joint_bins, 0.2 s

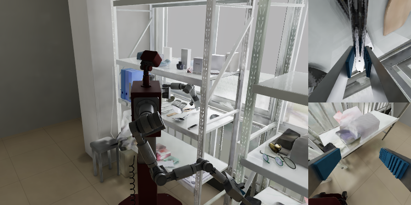R joints 113 -87 73 76 -7 -53 -159, 516 -390 -106, 74 -3 -67, -2 -100 2, 74. L joints 17 42 -21 -95 -49 101 132, 434 556 54, 29 39 -87, -21 91 34, 17. Torso joints 206. Base. Head 50 46. Camera -19 -1387 825, 3 94 -34, 100 -3 0

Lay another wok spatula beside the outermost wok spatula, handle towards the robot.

128 128 128 128 128 128 128 255 130 105 101 125 106 112 127 0 128 128 128 128 128 128
